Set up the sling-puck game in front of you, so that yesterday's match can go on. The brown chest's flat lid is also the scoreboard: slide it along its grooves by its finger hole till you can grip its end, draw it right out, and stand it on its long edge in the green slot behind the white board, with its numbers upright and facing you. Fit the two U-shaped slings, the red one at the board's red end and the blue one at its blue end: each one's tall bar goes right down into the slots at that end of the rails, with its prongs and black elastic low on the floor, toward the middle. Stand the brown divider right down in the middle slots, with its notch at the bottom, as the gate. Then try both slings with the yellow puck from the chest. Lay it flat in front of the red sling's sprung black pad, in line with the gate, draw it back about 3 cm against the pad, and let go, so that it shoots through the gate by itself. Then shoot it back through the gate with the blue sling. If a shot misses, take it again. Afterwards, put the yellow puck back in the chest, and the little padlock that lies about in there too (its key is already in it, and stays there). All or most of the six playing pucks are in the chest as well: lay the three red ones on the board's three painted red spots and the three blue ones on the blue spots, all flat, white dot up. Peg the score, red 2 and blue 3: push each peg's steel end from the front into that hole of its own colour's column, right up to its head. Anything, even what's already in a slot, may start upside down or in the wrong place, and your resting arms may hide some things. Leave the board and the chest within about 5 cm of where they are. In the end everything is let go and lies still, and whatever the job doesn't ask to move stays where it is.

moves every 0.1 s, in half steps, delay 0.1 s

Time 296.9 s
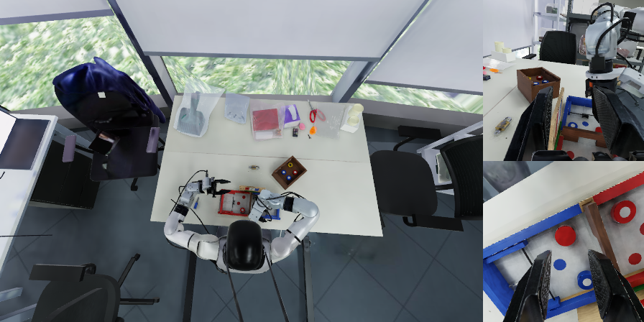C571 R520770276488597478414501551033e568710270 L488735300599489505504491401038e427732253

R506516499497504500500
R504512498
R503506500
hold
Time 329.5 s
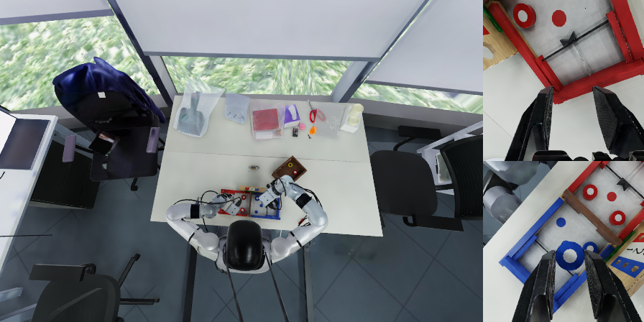C571 R526757282462585464433502575025e573706264 L479767290514597519445523420037e431717267

R477542467498472506490 L475494522503472492500
R474552464498472506490 L472496522501470491500
R472554463497470505490 L472496522503470492500
R483554476498480503490 L470494525502466490500
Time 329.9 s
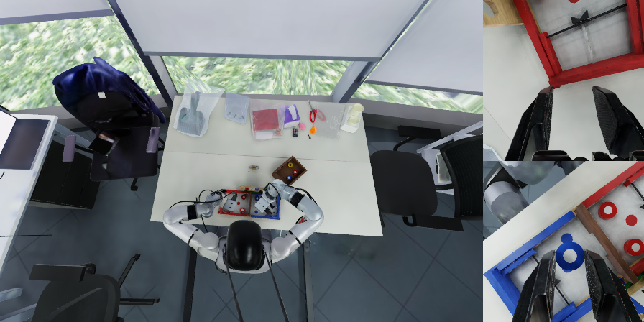C571 R522766276467584456422502563025e570710267 L475766294515596522460526412037e429717263

R489556488499488504490 L463494528504462488500
R493538495500494503490 L458494529502458484500
R496516499 L461490531504458481500
L463490528505458479500
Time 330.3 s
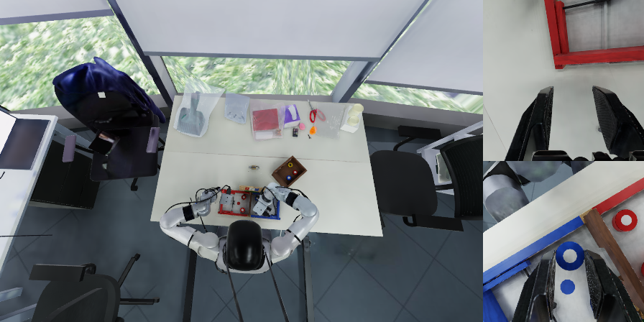C571 R521773274469583454419502559025e569714270 L468766297517595525484528405037e426717259

R494500498 L466488527506458477500
R495498497 L468488521504460476500
R495498497 L469486520504460473500
R497498498 L471486514505464472500
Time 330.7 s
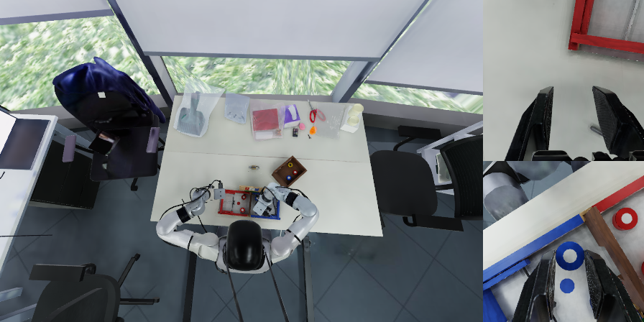C571 R521773274469583454419502559025e569714270 L462766300523592531512529405037e424715253

R496498499 L476486510505464469500
R496498499 L479484505504466466500
R496498499 L485482504504468463500
R495498497 L491480499503472461500
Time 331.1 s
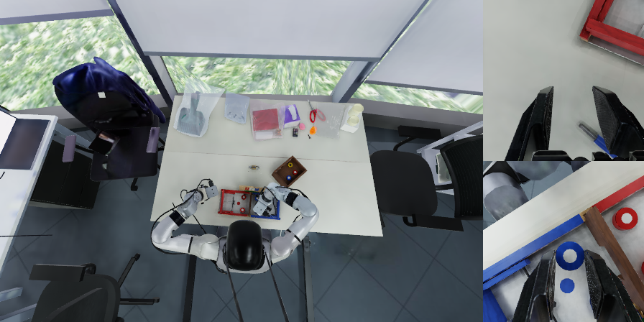C571 R521773275469583454419502559025e569714270 L457766299531588536537524410037e423708246

R495498497 L496480495502474460500
R495498497 L502484487500478458500
R497498498 L500490483498482462500
R497498498 L498496482497486469500
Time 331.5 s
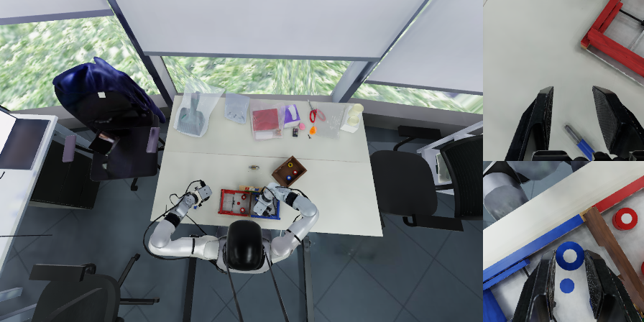C571 R521773274469583454419502559025e569714270 L457763296547579541553512416037e426698242

R497498498 L495500487497490480500
R497498498 L493502485496490485500
R497498498 L492502484495490487500
R496498499 L488502482494490484500
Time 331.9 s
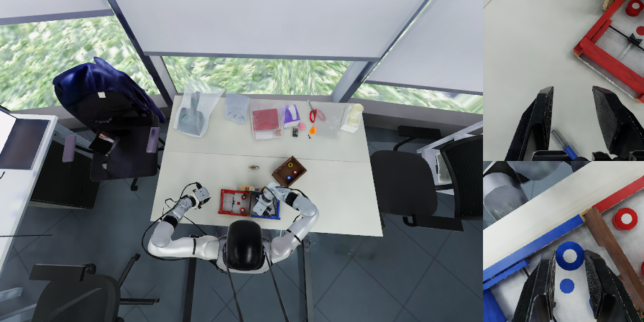C571 R521773274469583454419502559025e568714270 L458763295552574542557506418037e427696241

L489502480494490481500
L489502488496492488500
L490502493496494495500
L491502496
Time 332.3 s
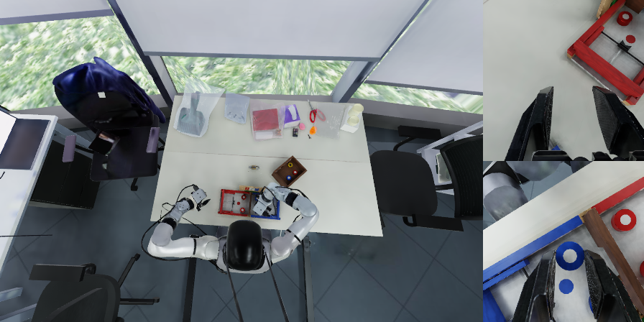C571 R520773274468583454419501558025e568714270 L458763293557570542560500420037e427695241

L490502498
L490504498e499502492
L490504498e497502493
L491506496
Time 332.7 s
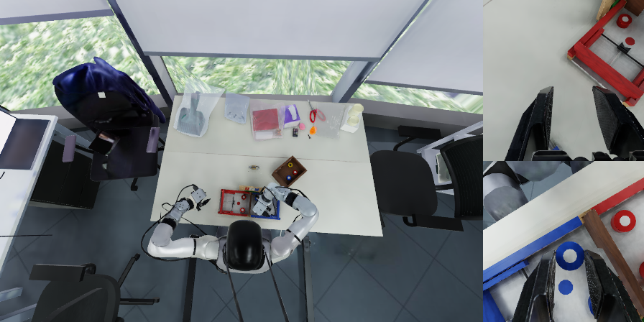C571 R520773274468583454419501558025e568714270 L458762294558569544560500420037e427696241

L488510489495498504500
L490506493
L492506494
L493504495
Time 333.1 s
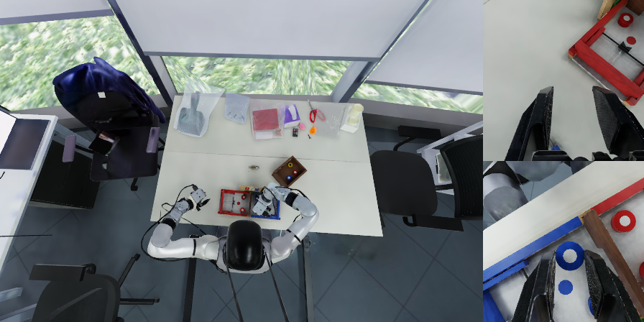C571 R520772274468583454419501558025e568714270 L457762293557570543560499420037e427696240

L493504495
L493504495
L491504496
L491504496
L492504497
L494502498
L494502498
L494502498
L494502498
L494502498
L494502498
L494502498
L494502498
L496502499
hold
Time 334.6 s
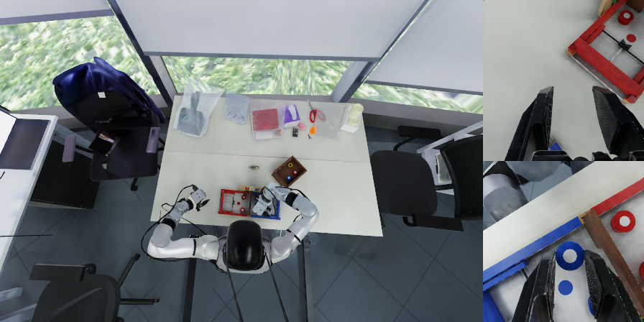C571 R520772274468583454419501558025e568714270 L457763292556571542561499421037e427696240

hold
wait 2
R501512498
R500522497
R500526500
